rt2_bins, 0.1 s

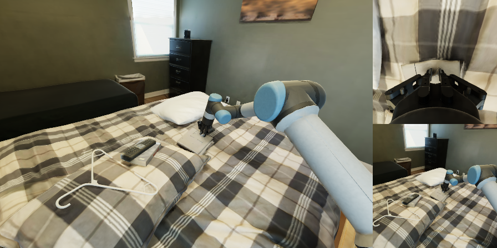R 854 -191 86, 19 3 -98, -97 -16 -19, 18. Camera 260 488 685, 65 -57 -51, -64 -77 5

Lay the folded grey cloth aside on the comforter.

0 128 128 141 128 128 128 254
